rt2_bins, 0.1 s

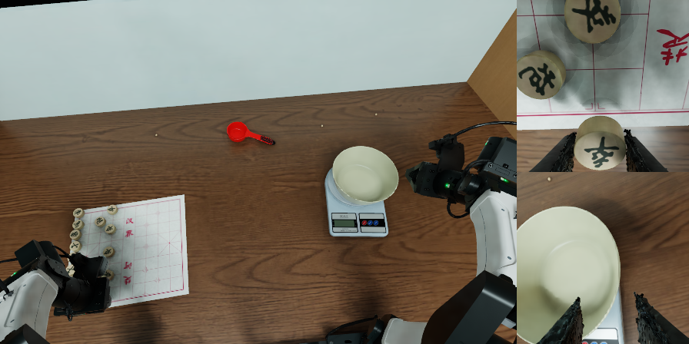R 338 -399 178, 67 12 -74, -13 -95 -27, 32. L 162 358 39, 1 -1 -100, 2 -100 1, 25. Camera 23 -15 813, 50 -3 -87, -10 -99 -2

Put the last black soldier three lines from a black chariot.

0 128 128 128 128 128 128 166 128 128 127 128 128 128 194
